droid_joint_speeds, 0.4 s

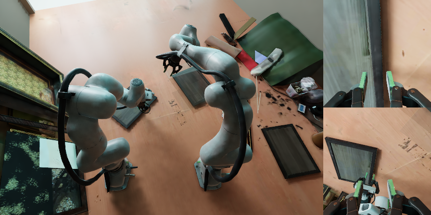R joints 4 25 15 -89 17 106 41, 594 -36 256, -22 34 -91, -48 -86 -20, 50. L joints 23 10 -39 -150 15 157 12, 408 164 47, 0 0 -100, -65 -76 0, 39. Camera -187 40 1168, 48 -2 -88, -1 -100 2

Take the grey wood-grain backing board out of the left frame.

[-0.04, -0.01, 0.04, -0.02, -0.02, 0.02, 0.01, 0.45, 0.00, 0.01, 0.00, 0.00, 0.01, 0.00, -0.01, 0.58]
